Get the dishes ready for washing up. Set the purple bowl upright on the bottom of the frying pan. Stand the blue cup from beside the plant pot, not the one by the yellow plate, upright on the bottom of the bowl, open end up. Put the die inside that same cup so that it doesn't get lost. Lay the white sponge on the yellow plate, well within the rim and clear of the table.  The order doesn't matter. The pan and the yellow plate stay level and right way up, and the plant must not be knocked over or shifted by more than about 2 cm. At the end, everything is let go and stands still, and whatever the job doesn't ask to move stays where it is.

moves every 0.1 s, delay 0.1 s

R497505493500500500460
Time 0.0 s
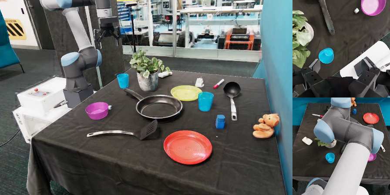C529 R444568526499600500409498458085

R493510486500500499460
R485522469501500498460
R478534454502500496490
R470546438503500494460
R464555426504500492473
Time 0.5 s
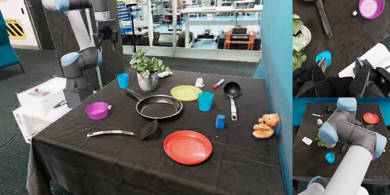C529 R441572519500600500409500458053

R460561418504500491488
R457565414505500490489
R456567412505500489495
R455568411505500488500
R455569412505500488500
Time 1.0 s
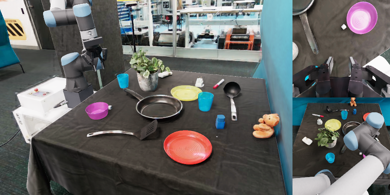C529 R431589494509599504410510458034

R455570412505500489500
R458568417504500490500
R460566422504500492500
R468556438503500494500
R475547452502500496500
